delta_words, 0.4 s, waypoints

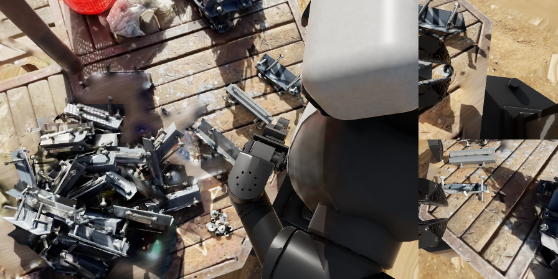R 267 1047 505, -26 86 -43, 54 50 68, 18. L 205 1122 220, 35 85 41, -29 51 -81, 20. Camera 1165, 0 99 17, 100 0 0

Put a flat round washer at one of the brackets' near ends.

R tipaway 0 open 1 L right 50 away 57 tipaway 2 cw 2 tipright 1 close 20
